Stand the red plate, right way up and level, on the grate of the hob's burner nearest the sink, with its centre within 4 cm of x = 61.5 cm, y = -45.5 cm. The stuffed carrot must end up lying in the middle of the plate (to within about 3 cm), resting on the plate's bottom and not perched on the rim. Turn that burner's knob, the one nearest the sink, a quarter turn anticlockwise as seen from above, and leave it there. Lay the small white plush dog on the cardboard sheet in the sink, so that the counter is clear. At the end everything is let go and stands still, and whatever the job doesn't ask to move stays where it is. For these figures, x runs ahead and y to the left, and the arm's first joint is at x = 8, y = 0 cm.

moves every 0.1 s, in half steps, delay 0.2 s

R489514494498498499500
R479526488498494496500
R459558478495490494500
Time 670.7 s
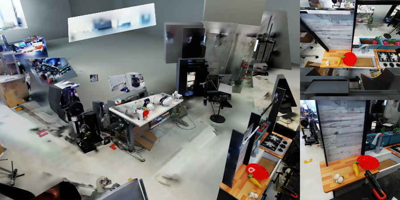C529 R769762538448569550570500572073

R438592462491484488500
R423634453486482482500
R418658449486482476500
R414660451487484477500
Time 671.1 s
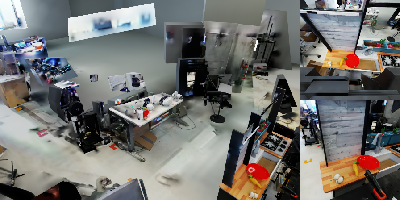C529 R762765534443568546563500577073

R413652453489484481500
R411646454491484483500
R410646453492482484500
R412648450491482483500
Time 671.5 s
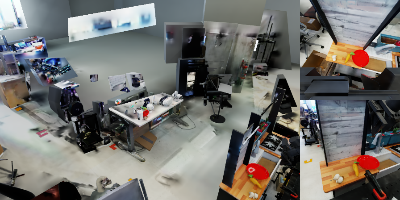C529 R747787525446577533552500585073

R411644449492482484500
R403632453495486491500
R395622452496488495500
R401612454497490498500
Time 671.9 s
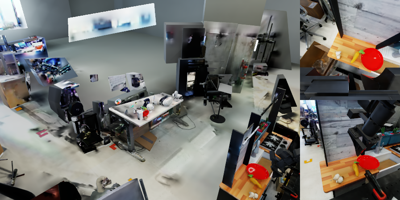C529 R733811516452585522542500591073

R413608458496492495500
R433596466496494495500
R448586472496496495500
R468568476498498493500
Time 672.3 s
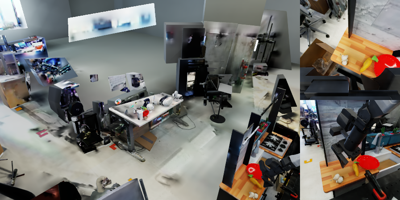C529 R717827508452586517534501594073

R480558480498498493500
R495544484498500493500
R504536488498500493500
R510534490498502493500
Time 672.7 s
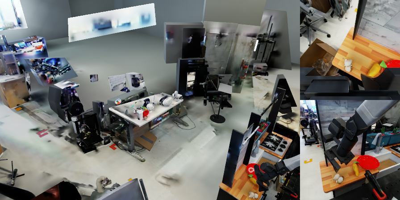C529 R710834506452586515532502595073

R510534490498502493500
R510534490498502493500
R512534491499500492500
R512530491499500492500
R509520495
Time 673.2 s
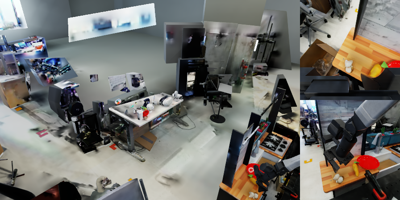C529 R710835505452586515532502595073

R504506498
hold
hold
R503500502
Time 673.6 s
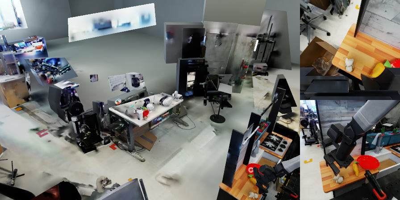C529 R711838504454588514532502595073

R506502502
R504502501
R506502499
R506502499
R506502499
R506502499
R506502499
hold
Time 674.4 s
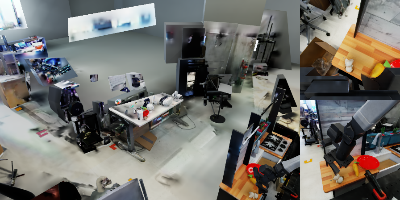C529 R711838505454588514532501595073

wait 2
R496516499
R490532500
R481554498
R473566499
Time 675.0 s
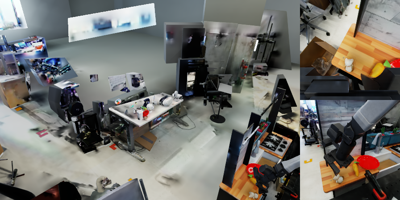C529 R711839505455588514532501595073

R464562500501500506500
R456550504501500511500
R450536506502500514500
R448528508503500515500
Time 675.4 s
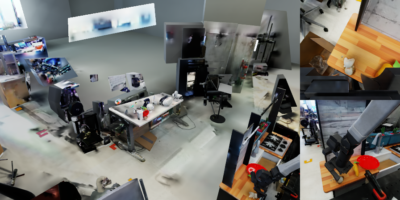C529 R711851504460591513532500595073

R451520508503500515500
R460516507503500512500
R468508506501500511500
R472500504501500511500
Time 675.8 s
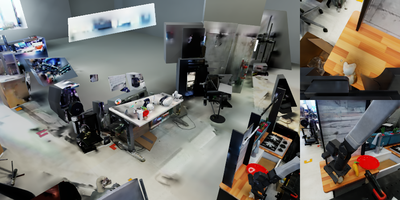C529 R708857505459590514532501595073

R475496503501500511500
R475494503501500511500
R476496502501500511500
R478496503501500508500
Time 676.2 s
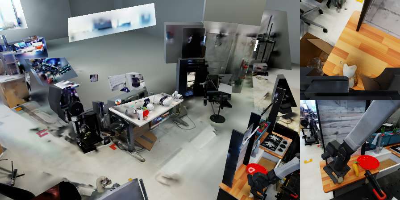C529 R707858505458590514532501595073

R480496503501500508500
R487498500
R494500498
hold
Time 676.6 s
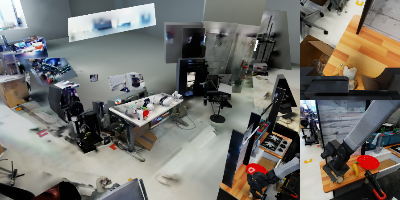C529 R705857506455588514532501595073

R504504498
R505504496
R507504498
R506504499
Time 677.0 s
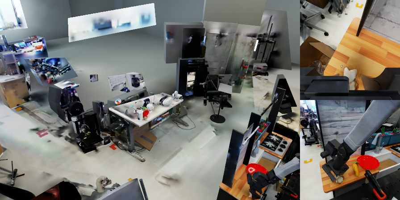C529 R703857506453587515532501595073

R506504499
R506504499
R504502498
R504502498
R504502498
R504502498
R504502498
R504502498
R504502498
R504502498
R504502498
R504502498500500497494
R504502498500500497494
R504502501500500497488
R504502501500500497488
R504502501500500497488
R502500501500500500488
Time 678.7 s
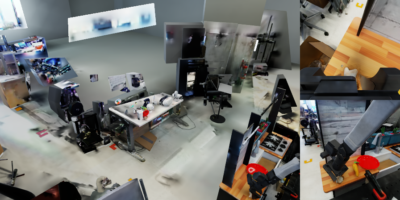C529 R704857505454587514532501595055

R502498501500500500488
R499498502500500500488
R499498502500500500494
R499498502500500500488
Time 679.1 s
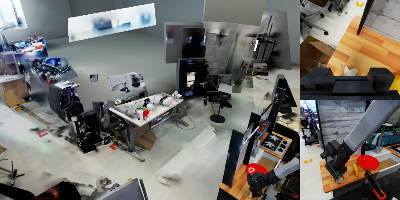C529 R704857505454588514532501595035

R499498502500500500488
R498498503500500500494
R496498502500500500488
R496498502500500503494
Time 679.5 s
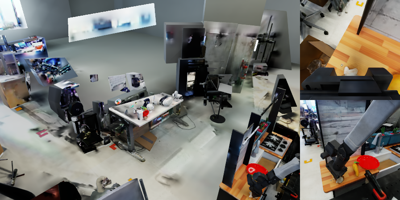C529 R704858505455588514532501595029

R496496502500500503494
R496496502500500503494
R496496502500500503504
R496496502
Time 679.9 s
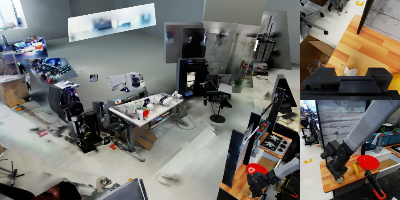C529 R705858505455588514532501595028

R496496502
R496498502
R496498502
R496498502
R496498502
R496498502
R497498500
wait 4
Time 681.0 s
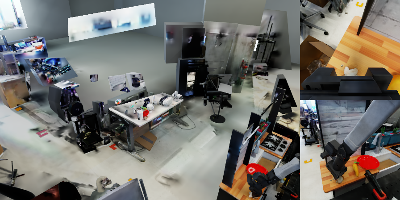C529 R704857505454588514532501595029

hold
R504480501
R506460499
R509416502
R510370503
R533352533500506503500
R554354562502510504500
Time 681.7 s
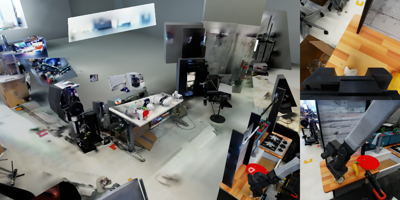C529 R706855505456589514532501595029

R595404599502518501500
R624454624499520494500
R638488629498520493500
R626492625498516499500
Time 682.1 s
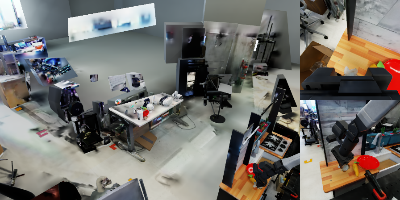C529 R714836515453586519539501592029

R607478620502514507500
R589462624505512514500
R582454629508510516500
R585458632509510515500
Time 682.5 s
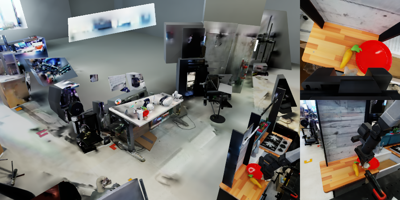C529 R740840535464591522553500585029

R592464629509510512500
R596472627507510511500
R596476627507508511500
R594482631505506509500
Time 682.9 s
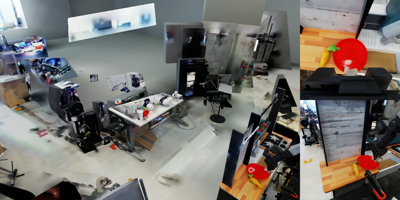C529 R757838556464589529564501577029

R588488638507502508500
R586500640504498505500
R589522624499496502500
R591538611493496499500
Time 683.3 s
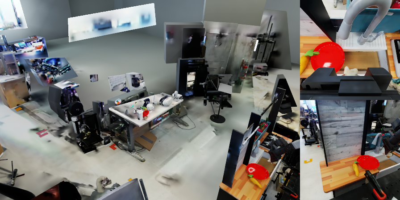C529 R775836579463585537571500570029

R571566588490494500500
R550584569490492500500
R519606537490490500500
R498618519490490500500
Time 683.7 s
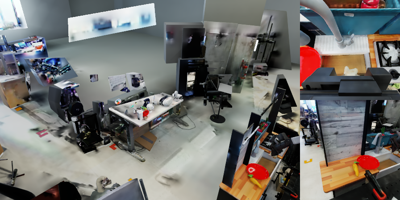C529 R790842601464584541574499567028

R485610509492492501500
R479594514498494503500
R476568522505494504500
R475550529509494505500
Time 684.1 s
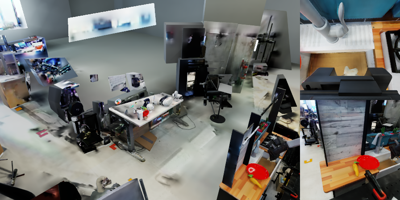C529 R793862603466588534574503567028

R475542529509494505500
R476542524509494505500
R478536518506494505500
R480532513505494504500
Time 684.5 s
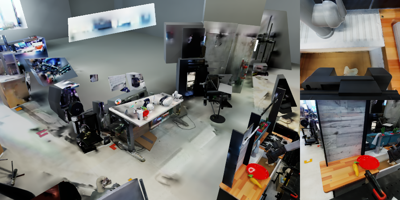C529 R793872604466587534574503568028

R480516513505494504500
R481504515505494504500
R479496517505494504500
R481496515505494504500
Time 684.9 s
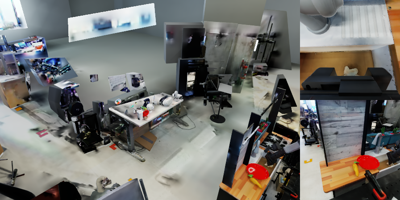C529 R793878604465587534574503568028

R481500511503494502500
R482502507502494504500
R485502503500494503500
R490502500
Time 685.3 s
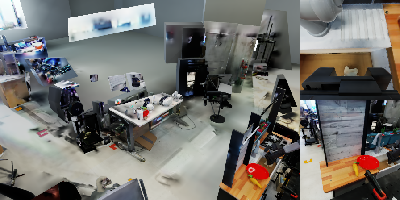C529 R792877606465586536573502568028

R496502499
hold
R502502494
R502502494
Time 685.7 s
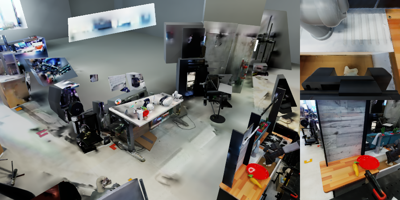C529 R790877607463586536572502570028

R502502494
R502502494
R502502494
R502502494
R502502497
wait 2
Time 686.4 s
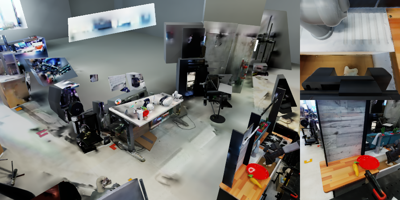C529 R790877607463586535572502570028

R502500501500502500539
R502500501502502501539
R502500501502500501527
R502500501501500498506
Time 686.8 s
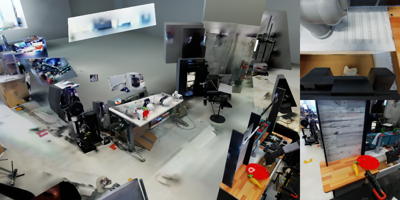C529 R790877606463586535572503570049

hold
hold
hold
hold
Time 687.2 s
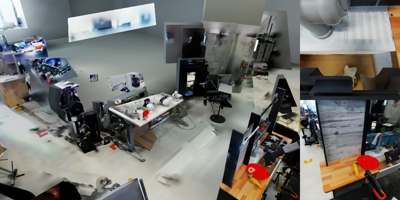C529 R790877606463586535572503570067

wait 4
R500482500
R502464501
R504436498
R504402501
R511356506506502502500
R515322517510502503500
R532328527513514503500
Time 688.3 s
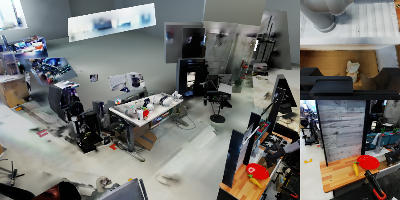C529 R791875601464588531571505570067

R545350530513526503500
R565396530514550501500
R581430530513572500500
R588446543516588499500
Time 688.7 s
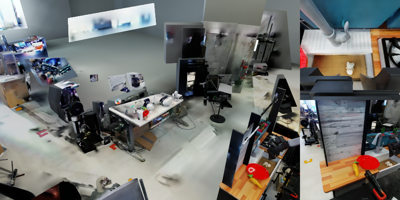C529 R792853605463585538574501568067

R586442562522594502500
R588426578532598502500
R590416587536600503500
R591418585536602503500
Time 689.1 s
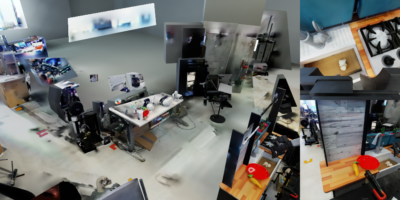C529 R803852606482585549592498538067

R589422584536602503500
R584428588539600502500
R580446582537600501500
R574480557529594502500
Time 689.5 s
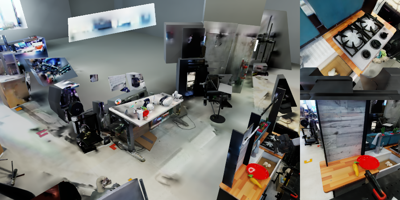C529 R813846615509579561600493495067

R572516531517586501500
R566532506507574501500
R558532500504564501500
R548516497504552501500
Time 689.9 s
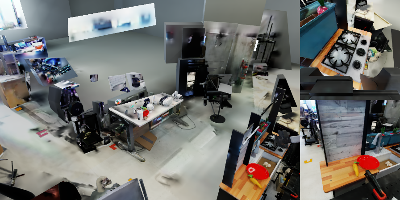C529 R820841628534568565589499455067

R540504501506542499500
R531496499506530499500
R527496498503520500500
R522498494500514500500
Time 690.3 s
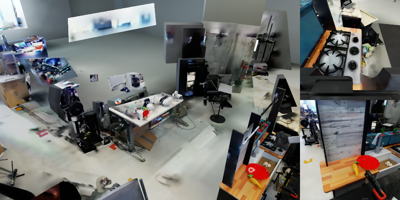C529 R825845628547566558578500438067

R521498496500510500500
R520498497500510500500
R518498499500510500500
R518498499500508500500
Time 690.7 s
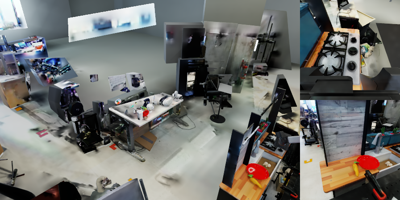C529 R825845628549566557576500435067

R514498501
R511500499
hold
hold
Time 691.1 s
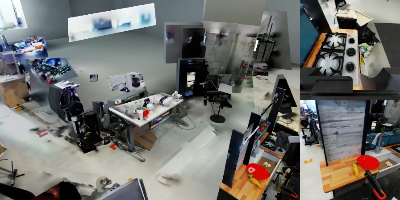C529 R828845628551566555573500432067

R494500501
R494500501
R496500502
R496500502
R496500502
R494500501
R496502499
hold
R500506503500500500494
R502512504500500500494
R504514505500500500488
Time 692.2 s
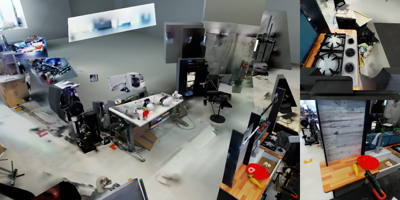C529 R828845628551566555573500432064

R504514505500498500488
R504512508500498500493
R504508511
R506508515
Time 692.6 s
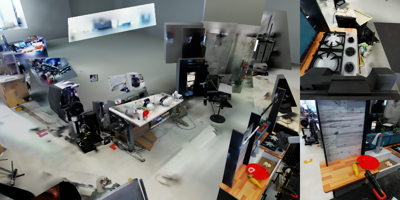C529 R828848628551566554573500432045

R507508513
R509510512
R509512507
R511514506
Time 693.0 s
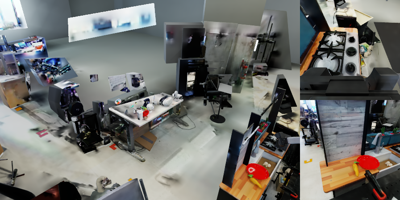C529 R828849630551566555573500431046

R511512506
R509514507
R508512506
R507510508
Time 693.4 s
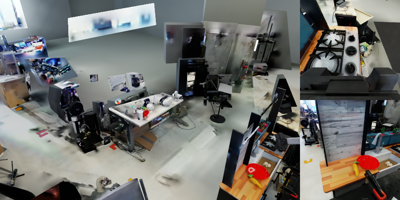C529 R828852629552566554573500431046

R505510509
R505512509
R506510512
R506512512
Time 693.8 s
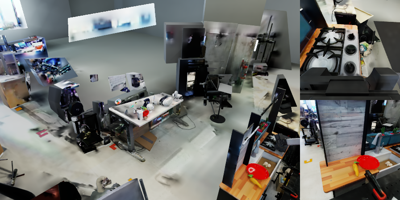C529 R829855629552567553573499431046

R506518512
R505520509
R500500500500500500500
R500500500
